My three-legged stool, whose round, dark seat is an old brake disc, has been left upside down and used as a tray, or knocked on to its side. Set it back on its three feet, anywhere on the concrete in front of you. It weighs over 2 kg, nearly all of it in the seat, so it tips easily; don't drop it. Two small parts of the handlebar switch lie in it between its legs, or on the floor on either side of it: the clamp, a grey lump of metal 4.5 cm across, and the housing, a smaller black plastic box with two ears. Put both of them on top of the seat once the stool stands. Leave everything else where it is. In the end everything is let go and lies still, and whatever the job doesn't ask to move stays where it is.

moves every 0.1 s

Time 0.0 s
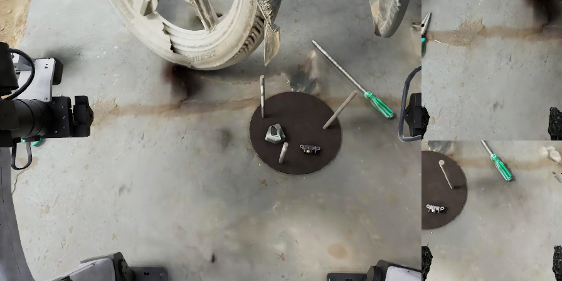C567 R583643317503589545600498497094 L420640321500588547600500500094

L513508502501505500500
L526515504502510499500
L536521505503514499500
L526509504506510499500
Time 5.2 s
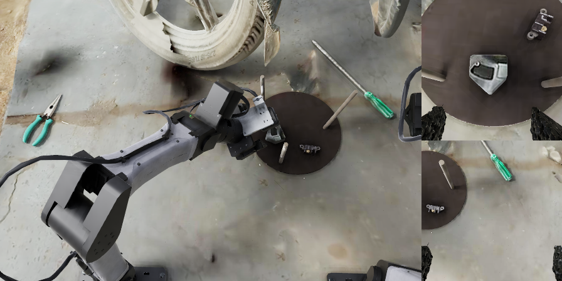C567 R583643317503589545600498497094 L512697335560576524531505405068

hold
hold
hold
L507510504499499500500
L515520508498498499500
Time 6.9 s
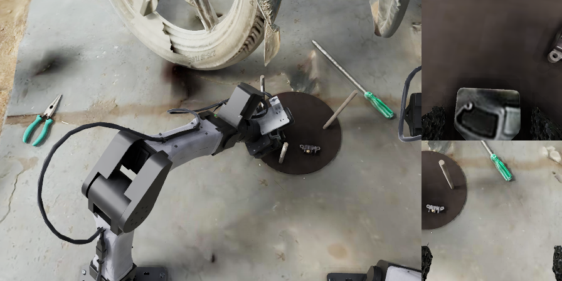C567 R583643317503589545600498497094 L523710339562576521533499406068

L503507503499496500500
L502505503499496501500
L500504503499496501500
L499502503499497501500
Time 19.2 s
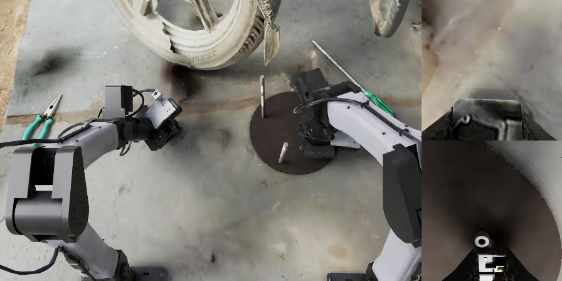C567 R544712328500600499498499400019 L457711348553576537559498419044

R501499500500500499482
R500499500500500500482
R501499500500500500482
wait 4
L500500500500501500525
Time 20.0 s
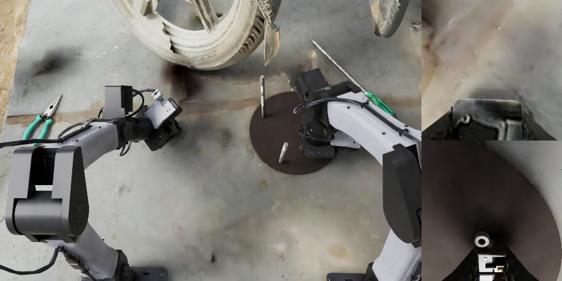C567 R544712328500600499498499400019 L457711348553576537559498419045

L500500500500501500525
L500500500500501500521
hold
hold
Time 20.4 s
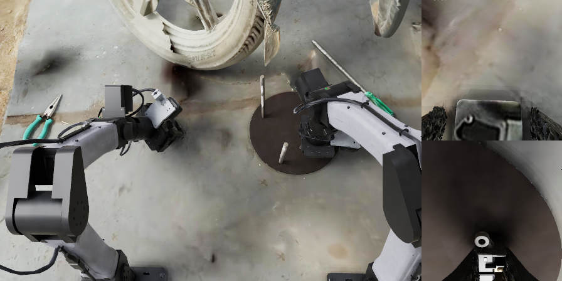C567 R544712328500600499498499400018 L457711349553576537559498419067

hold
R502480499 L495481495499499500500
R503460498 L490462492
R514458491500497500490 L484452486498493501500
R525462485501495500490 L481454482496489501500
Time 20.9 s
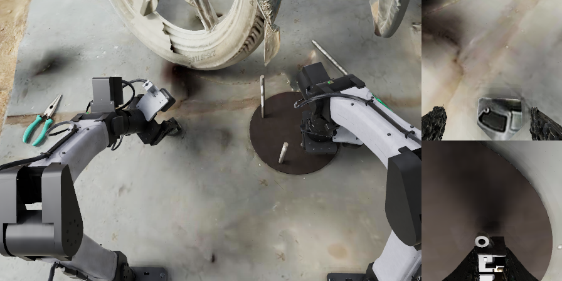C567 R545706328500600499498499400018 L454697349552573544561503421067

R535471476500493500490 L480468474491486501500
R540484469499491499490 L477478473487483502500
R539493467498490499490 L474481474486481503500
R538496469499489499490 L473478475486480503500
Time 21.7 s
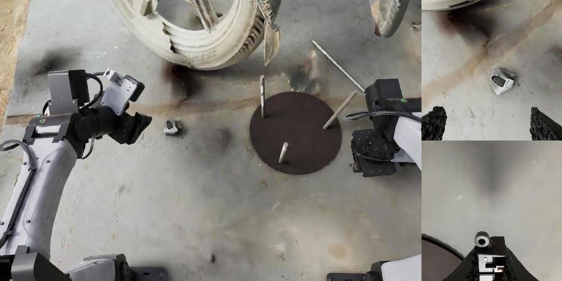C567 R571703312500600496507496400018 L442673339537577552582500443067

R537496477503486500490 L472478474487478503500
R536497478503486499490 L472478475487478503500
R533501480503486499490 L471478474487477503500
R531505483504487499490 L471478473487477503500
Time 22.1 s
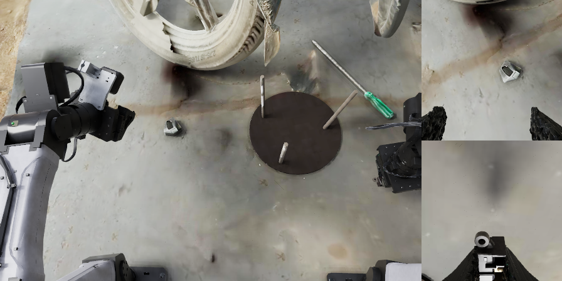C567 R583704303499600495514495401018 L436661335527580554591498458067

R529507486504487499490 L471479472487478503500
R521513495505489498490 L471478472488478503500
R512516503506491498490 L472480472488478503500
R507518508506493497490 L474483473488479503500
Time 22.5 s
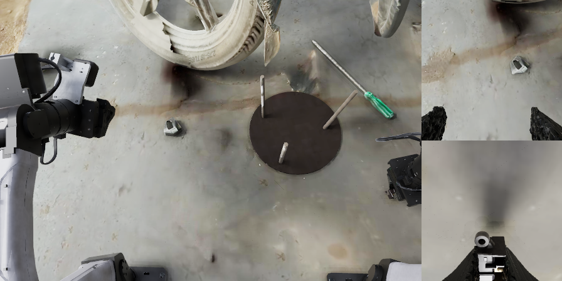C567 R588709298498600494520494402018 L429649330516582555597498475067

R506514510506495497490 L479491477489483503500
R505509510505496498490 L481495479489485503500
R505505509504497498490 L482499482489486503500
R504503507504497498490 L483499484490487502500
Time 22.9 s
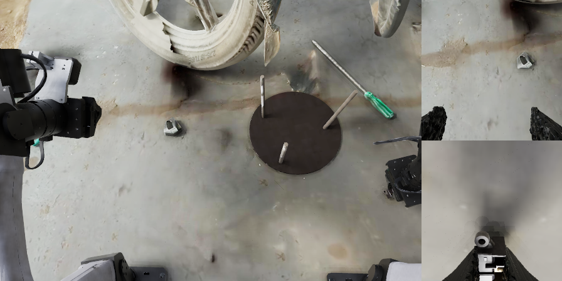C567 R589712300499600497522497402018 L426642326509583554599499486067

R503502506503497499490 L484502488490488502500
R503502505502498499490 L485506490490490502500
R502502505502498499490 L486507492490491502500
R502501504 L487507492490491502500
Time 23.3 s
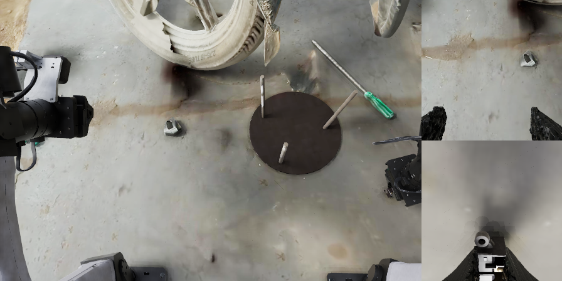C567 R589712301500600498523498403018 L424639323506584553600499491067

R501501503 L487506493491491502500
L487506493491491502500
L488509494492492502500
L490511496492494502500
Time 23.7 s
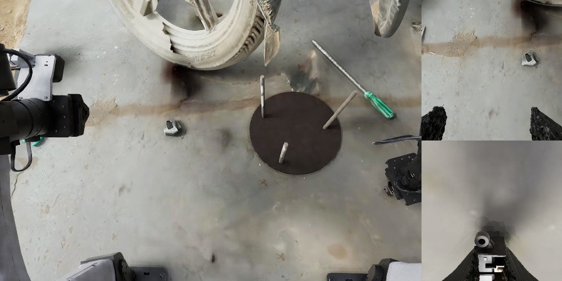C567 R589712301500600499524499403018 L423637322504585552600498495067

L491512497492495502500
L491512498493495502500
L491511498493495502500
L491511498493495502500
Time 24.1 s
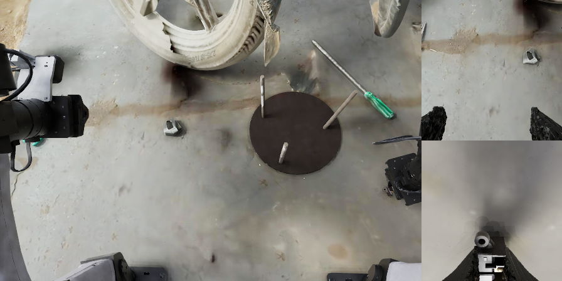C567 R589712301500600499524499403018 L422638322503586550600498496067

L493510499494496502500
L495506499496497501500
L497502499
hold
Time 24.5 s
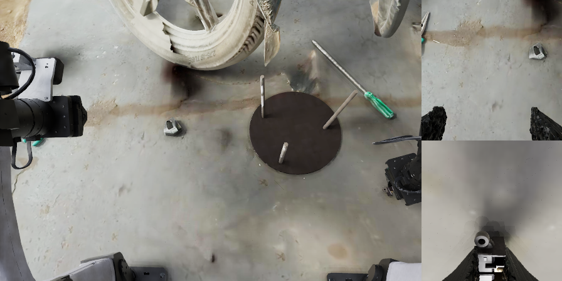C567 R589712301500600499524499403018 L421640322501588547600499499067

hold
hold
hold
R500500499500500500524
R501500499500500500524
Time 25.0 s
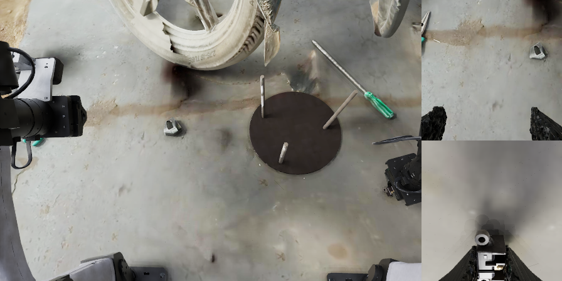C567 R589712301500600499524499403031 L420640322500589546600500500067

R500500499500500500519
hold
hold
hold
R499478502500501501500
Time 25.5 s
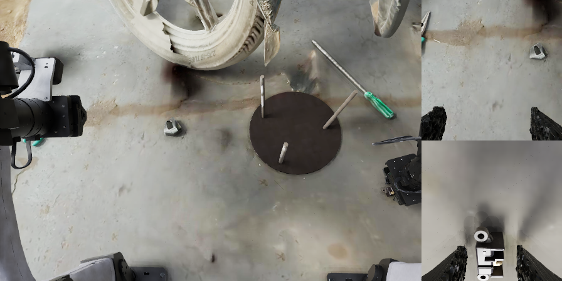C567 R589712301500600498524498403040 L420640322500589546600500500067

R498458505500502502500
R493454515501506509500
R487459522502511515500
R480472521499515522500
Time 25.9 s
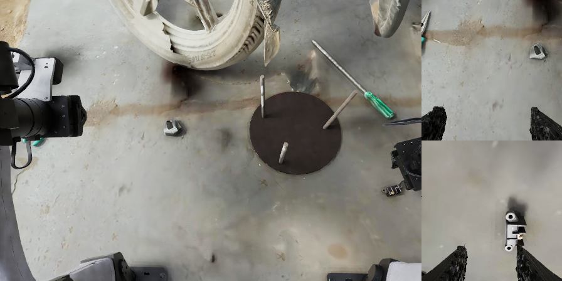C567 R589701308495600503520504402040 L420640322500589546600500500067

R475483519496517526500
R474486522496519527500
R473483524497519527500
R473480527498520527505
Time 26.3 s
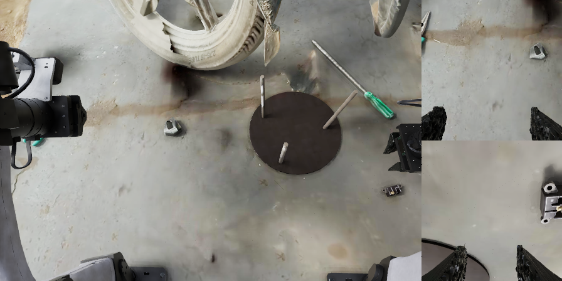C567 R584699316474596503505505400041 L420640322500589546600500500067

R473480528498520528505
R473480527497520528500
R474479528497520529500
R474478529497520529500
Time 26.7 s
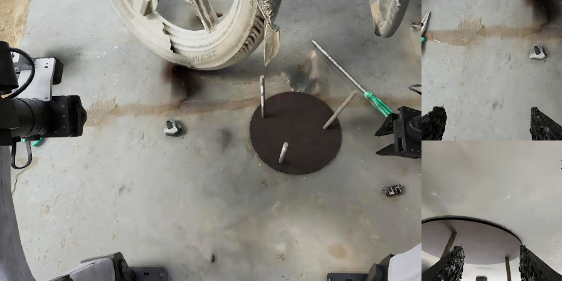C567 R579696325456589508490504401045 L420640322500589546600500500067

R475477529497520529500
R480481520497515523500
R482481519497514521500
R483481520498513520500
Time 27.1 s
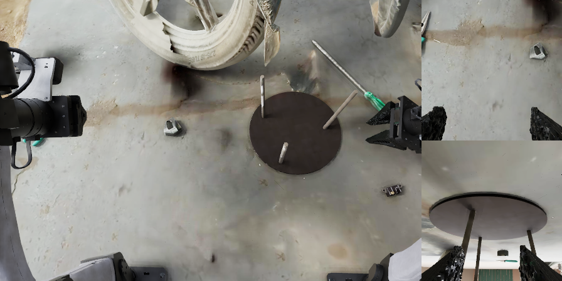C567 R573693332440579515475499403045 L420640322500589546600500500067

R485482522498513520500
R488484519499510516500
R489485518500509514505
R491485518501508513505
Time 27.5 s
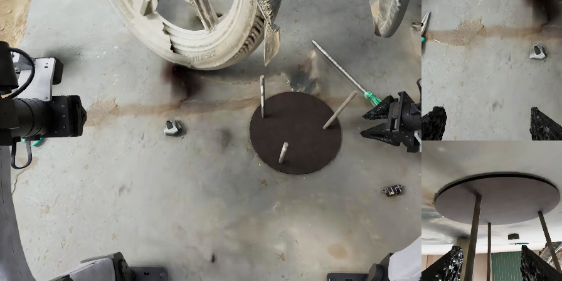C567 R571692335433572518468494406047 L420640322500589546600500500067

R492486519502508512500
R492487519501507512500
R492487519501507511500
R493487518501507511500
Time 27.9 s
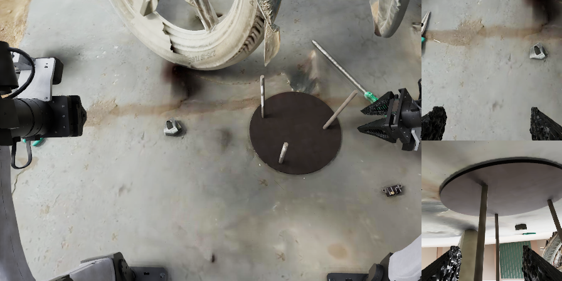C567 R569690338429567522462491408049 L420640322500589546600500500067

R493487517502506510500
R494488514502504508500
R495490511502503507500
R495491509501502506500
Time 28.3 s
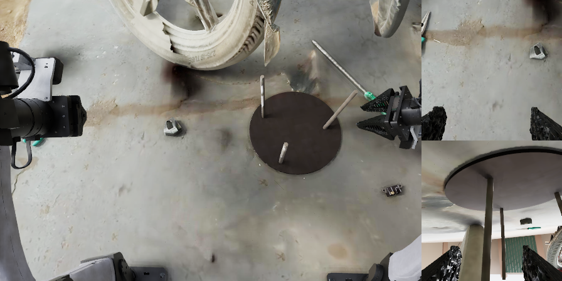C567 R569689340428565525460491409049 L420640322500589546600500500067

R495492509501502506500
R495492508501502506500
R496493507501501504500
R497494505
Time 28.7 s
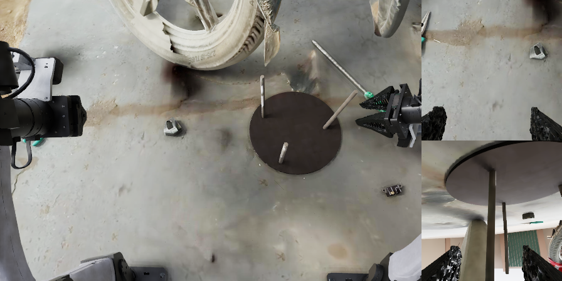C567 R568688341426562527459489410049 L420640322500589546600500500067

R498496503
R498499501
hold
hold
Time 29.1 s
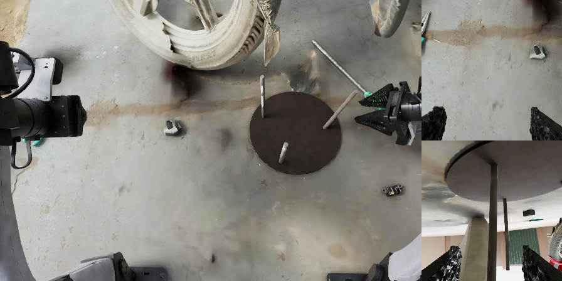C567 R568687342425561527459489410049 L420640322500589546600500500067

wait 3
R491507503
R484513506
R480517507
R486516504
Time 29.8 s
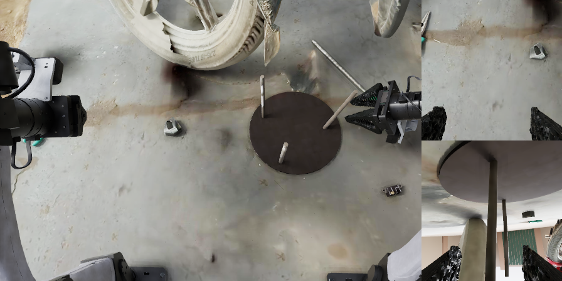C567 R563689344425561526460490409049 L420640322500589546600500500067

R491514504
R493513504
R491514502
R491514502
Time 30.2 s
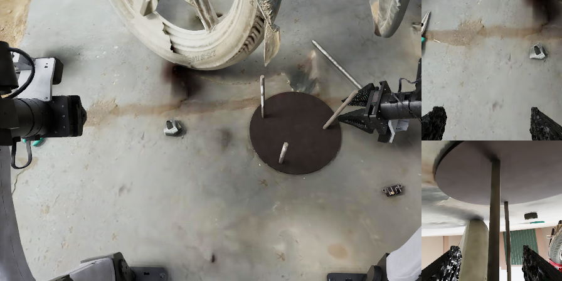C567 R559692345425561526460490409049 L420640322500589546600500500067

R493513502
R495513501
R495513500
R494513500
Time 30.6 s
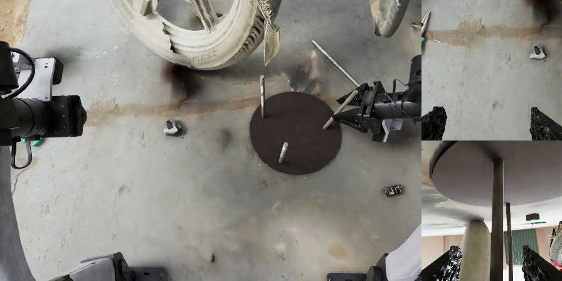C567 R557693347425561527459490409049 L420640322500589546600500500067

R495511499
R498509498
R500508497
R501508496
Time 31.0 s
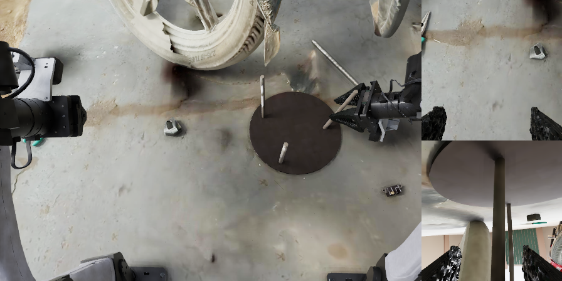C567 R556694347425560527459490409049 L420640322500589546600500500067

R501508496
R501508495
R501506497
R502504499
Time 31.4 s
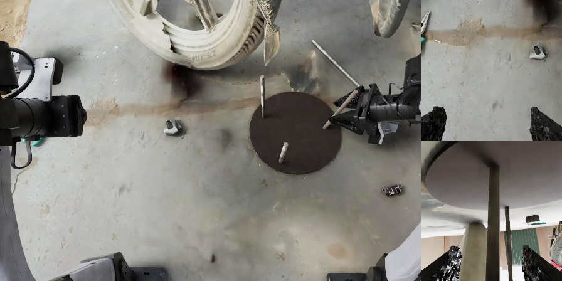C567 R556695346425560527459489409049 L420640322500589546600500500067

R502502500
R502502499
R501502499
hold
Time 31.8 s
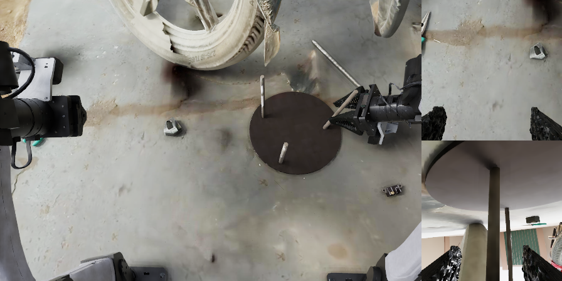C567 R556696346425561527459489409049 L420640322500589546600500500067

hold
R501500500500500500460
R501500500500500500460
R501499500500500500470
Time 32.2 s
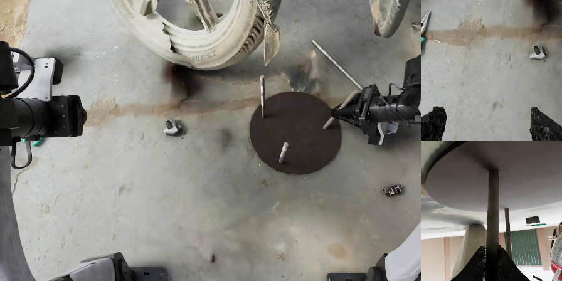C567 R556696346425561526459489410010 L420640322500589546600500500067

R501500500500500500489
R501500501501500500492
R501500501501500500492
R500500501501499500492
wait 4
R511500491
R522499481
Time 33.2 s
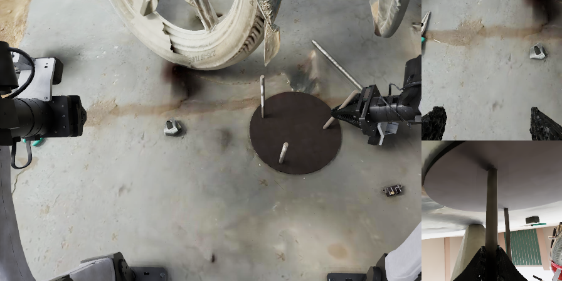C567 R556696346425561526459488409009 L420640322500589546600500500067

R531499471
R538500463
R537499461
R521486463501498489492
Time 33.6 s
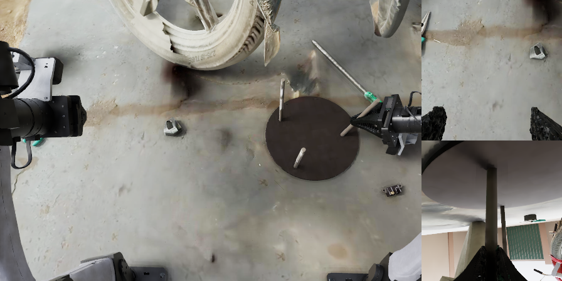C567 R567696340424558529457489411009 L420640322500589546600500500067

R506472465502497481492
R492460470504496474492
R484449477506496470492
R475440487510495471492
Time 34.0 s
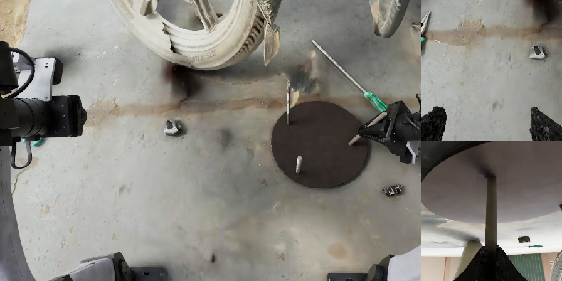C567 R568692332440576526457497410009 L420640322500589546600500500067

R470437491512496473492
R467441495512494476492
R466443499513491477492
R467446504514488477492
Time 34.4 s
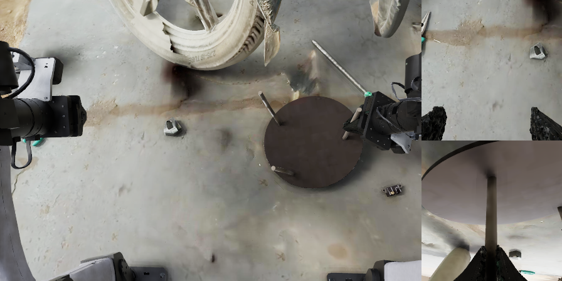C567 R556682331457587526466512406009 L420640322500589546600500500067

R470448505515486478492
R473450504517485479492
R475453504517484479492
R475456502518481480492
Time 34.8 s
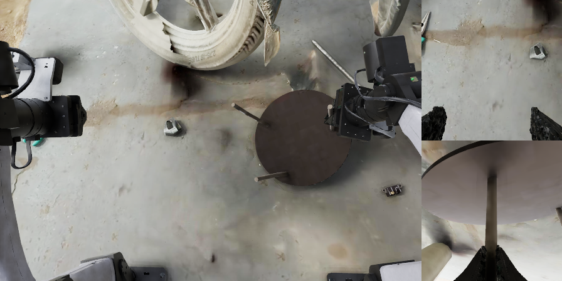C567 R546675331470592526484522404009 L420640322500589546600500500067

R474458501519479481492
R475461500520477483492
R476463499520475484492
R477465497521474484492
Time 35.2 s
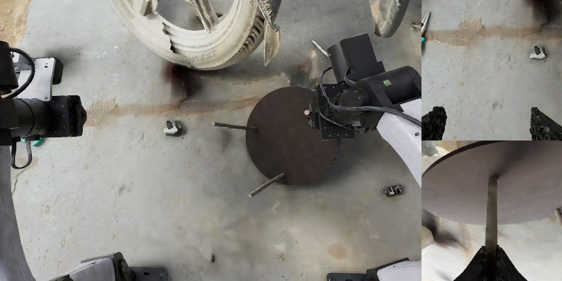C567 R536670330476593528506531405009 L420640322500589546600500500067

R478466495523474484492
R480468490524473484492
R482470487524473484492
R486474485525473485492
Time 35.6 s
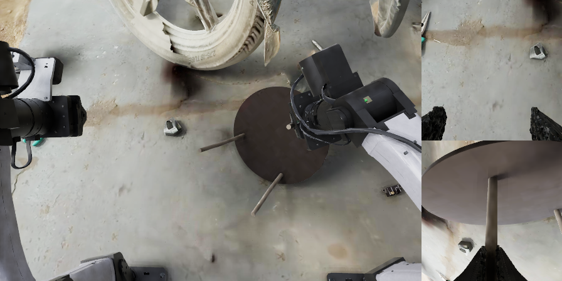C567 R527667326477591535532541414009 L420640322500589546600500500067

R489477483525474485492
R492480480526475486492
R493483478526476486492
R497487478525478487492
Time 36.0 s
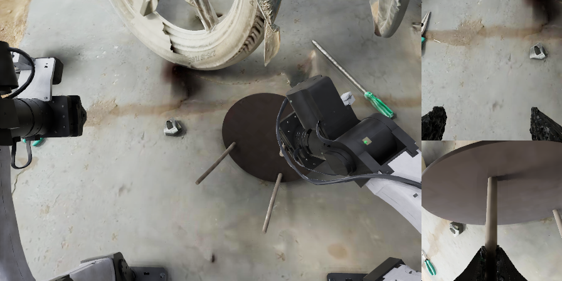C567 R522664319474585546553552433009 L420640322500589546600500500067

R500490481522481488492
R503492485519485489492
R506493491516490490492
R507495493514492491492
